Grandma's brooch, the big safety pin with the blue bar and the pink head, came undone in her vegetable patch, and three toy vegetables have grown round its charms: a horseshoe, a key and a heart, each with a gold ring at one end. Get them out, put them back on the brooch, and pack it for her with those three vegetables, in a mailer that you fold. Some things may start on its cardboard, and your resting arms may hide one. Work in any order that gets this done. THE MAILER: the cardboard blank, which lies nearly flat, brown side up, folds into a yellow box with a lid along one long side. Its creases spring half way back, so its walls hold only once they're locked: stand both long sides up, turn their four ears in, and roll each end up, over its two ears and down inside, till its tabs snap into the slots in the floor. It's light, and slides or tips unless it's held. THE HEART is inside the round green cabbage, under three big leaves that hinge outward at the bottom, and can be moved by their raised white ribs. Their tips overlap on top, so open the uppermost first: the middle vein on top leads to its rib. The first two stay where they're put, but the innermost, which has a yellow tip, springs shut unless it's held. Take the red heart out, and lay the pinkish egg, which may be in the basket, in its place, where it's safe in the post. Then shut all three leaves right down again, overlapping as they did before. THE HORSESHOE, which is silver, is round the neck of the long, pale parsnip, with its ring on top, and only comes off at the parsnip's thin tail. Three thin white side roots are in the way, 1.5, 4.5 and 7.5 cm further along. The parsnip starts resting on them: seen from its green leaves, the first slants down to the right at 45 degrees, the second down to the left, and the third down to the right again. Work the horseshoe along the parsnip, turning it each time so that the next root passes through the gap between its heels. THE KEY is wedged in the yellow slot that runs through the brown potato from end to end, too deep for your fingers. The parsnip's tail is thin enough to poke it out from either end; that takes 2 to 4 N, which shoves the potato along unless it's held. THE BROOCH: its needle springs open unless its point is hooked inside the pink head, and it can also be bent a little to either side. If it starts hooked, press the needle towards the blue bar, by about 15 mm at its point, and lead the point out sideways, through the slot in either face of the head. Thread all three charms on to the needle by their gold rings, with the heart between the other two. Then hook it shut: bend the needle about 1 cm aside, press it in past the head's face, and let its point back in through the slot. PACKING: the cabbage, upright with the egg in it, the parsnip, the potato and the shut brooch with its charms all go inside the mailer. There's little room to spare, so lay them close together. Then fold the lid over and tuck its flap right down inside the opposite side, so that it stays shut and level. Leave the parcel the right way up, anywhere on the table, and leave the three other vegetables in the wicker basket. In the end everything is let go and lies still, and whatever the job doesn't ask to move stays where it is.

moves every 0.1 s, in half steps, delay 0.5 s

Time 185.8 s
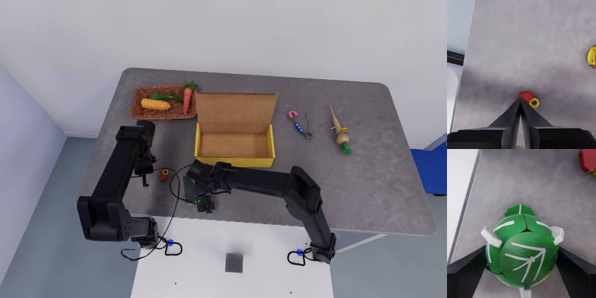C560 R480733333468594510486485598078 L434715350482598503482494598000

R470474500499496516490
R476478503501498512490
R486484503500500508490
R490488503500500506490
R492488500
R492488500
R492488502
R492488500
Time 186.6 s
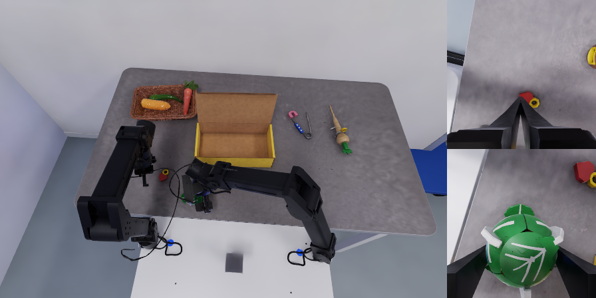C560 R477731333464593509485485598078 L434715350482598503482494598000

R492488500
R492488502
R492488502
R492488500
R492488500
R498460506500506502490 L506498498498512498507
R505432512498514500490 L514498497496524496507
R507426516498516500490 L516496497496526494506
R522432527498526496490 L518496497496530492506
R536444534495536490490 L522494497495536490505
R547444541495542490490 L524494497493542490505
R545442543498544492490 L526494496493544490500
R547444541498542492490 L526496494493544490505
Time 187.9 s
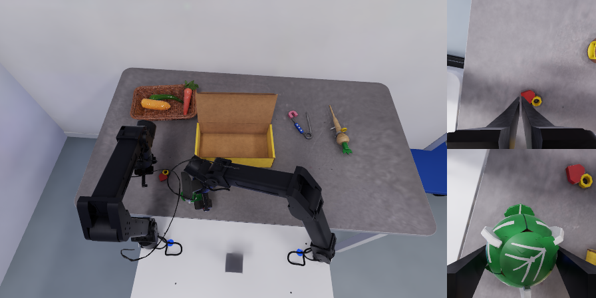C560 R477725334465593509489486598078 L435715349483599503490495599003

R547446541500542492490 L524496495495544490500
R549454543500544492490 L524494497495544488507
R551458545500544492490 L524494499497544488505
R553472547500544492490 L526494496497544490507
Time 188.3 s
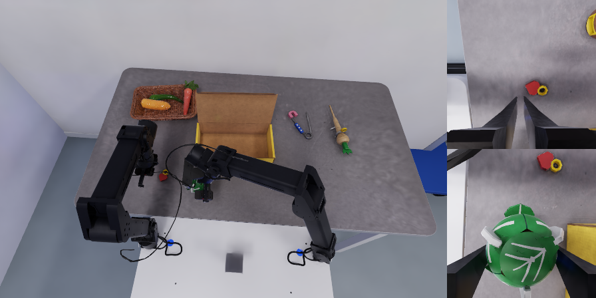C560 R483715340473595513509489599078 L438714349488599503512498599008

R555480547501544492490 L526494496499544490505
R555488549503544492490 L526494496499544490506
R553490551504544494490 L524494497499544488500
R553494551506544496490 L524494497499544488505
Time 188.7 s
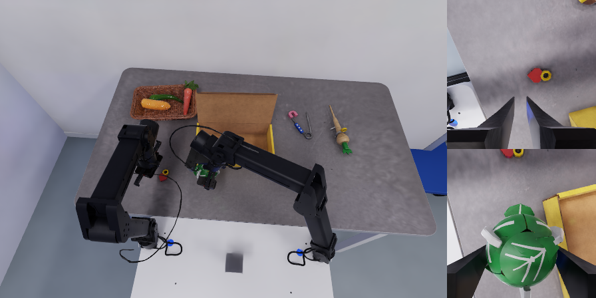C560 R491706349481597518534489593078 L442714348494600502538500593015

R555496551508544496490 L526494498501544488500
R555496551508544496490 L526492498503544490506
R557494551508544496490 L526492498503544490500
R553494549514542499490 L526492498503544488507
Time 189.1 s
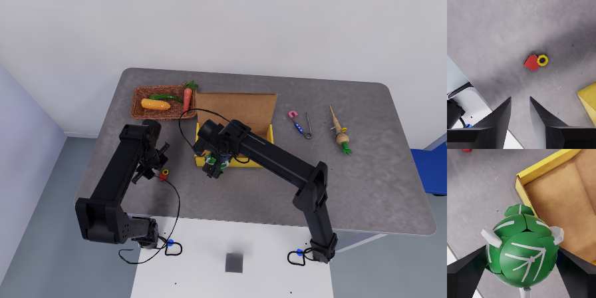C560 R500703357491597521557488581078 L447713348500600502561499579023

R549494549520540505490 L526494498503544488505
R549490551520540505490 L526494498503544488500
R550482557518542503490 L526492498505544488500
R556486557518544499490 L526492498505544488500
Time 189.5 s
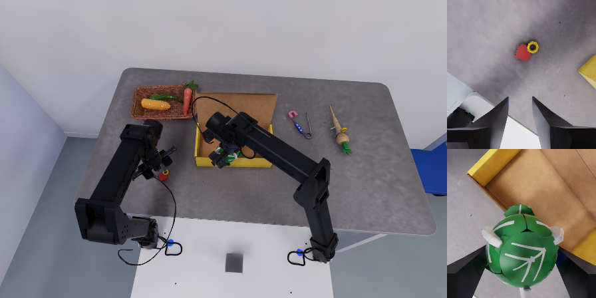C560 R510703366499597524576485563078 L451712347506600501580495560029

R558490555516544499490 L526492498507544488500
R553494551512542495490 L526494498507542488500
R547492545508536494490 L524494499507536490500
R542492533505530492490 L522494499505530492500
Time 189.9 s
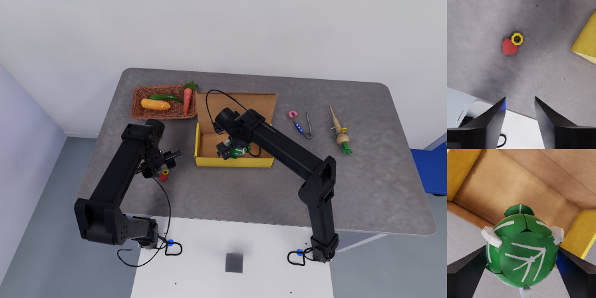C560 R519704375505595530589482542078 L455711346512599500592489537035

R529492518504518494490 L516496499503518492500
R527494518508514494490 L510496501502508494500
R525496518510514495490 L508496501
R525496522510516495490 L506498502
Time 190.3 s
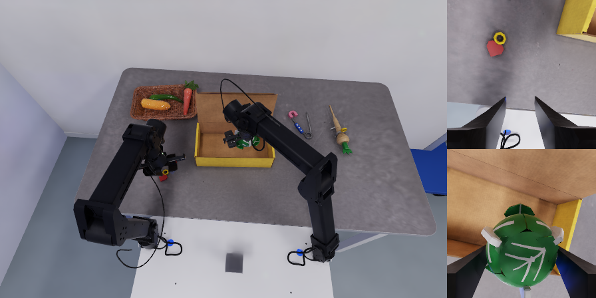C560 R528703384513593533596480517078 L458710345516599500598484512035

R525496522510514495490 L506498502
R523494521510514495490 L508496503
R523494521510512495490 L508496501
R521496521510512495490 L508498501
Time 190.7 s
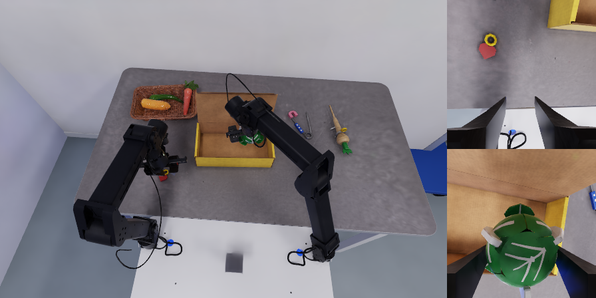C560 R532703387518593532597479507078 L460710345518598499598482502035

R519494517510510495490 L508498501
R515494513508508496490 L506498502
R513494509506504496490 L506498502
R513492509506504496490 L506496502
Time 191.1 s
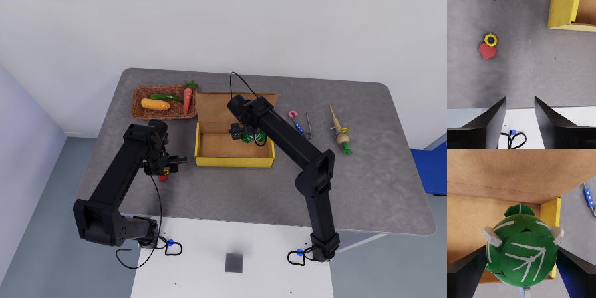C560 R535704389521592532598478499078 L460710345518598499598482502035

R511492509506504496490 L508496501
R511492509506502496490 L508498501
R511492509506502496490 L508498501
R511492509506502496490 L508498501
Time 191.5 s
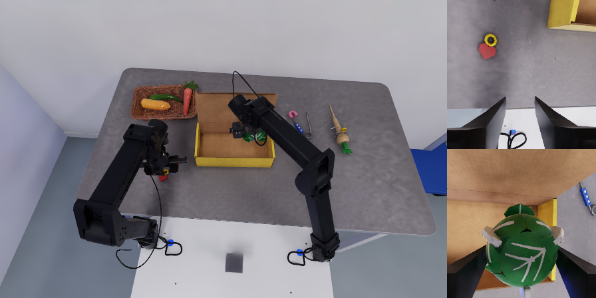C560 R536704391522592533598479495078 L460710345518598499598482502035

R510492507506502496490 L506498502
R510492507506502496490 L506498502
R510492507506502496490 L506498500
R511490509506502496490 L506498500
R511490509506502496490 L504498500
R510490507506502496490 L504498502
R510490507506502496490 L504498502
R510490507506502496490 L504498502
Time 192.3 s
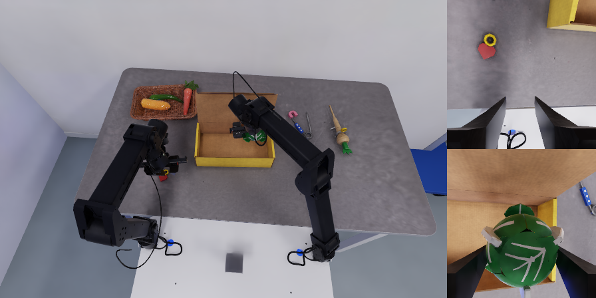C560 R536705391522592533598479495078 L460710345518598499598482502035

R510490507506502496490 L504498502
R510488507506502496490 L504498502
R508490507506502496490 L504498502
R506492506
R504492504
R504492504
R504492504
R502492504
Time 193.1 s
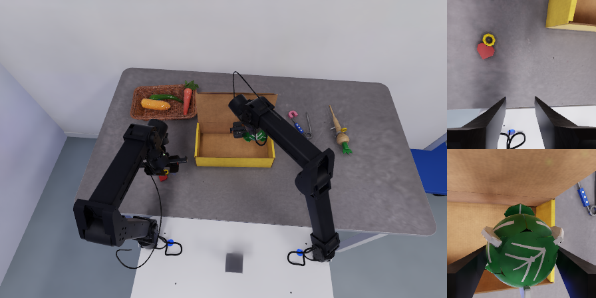C560 R537705391523591534597477494078 L461710345519598499598481502035

R502494504
R502496502
hold
hold
hold
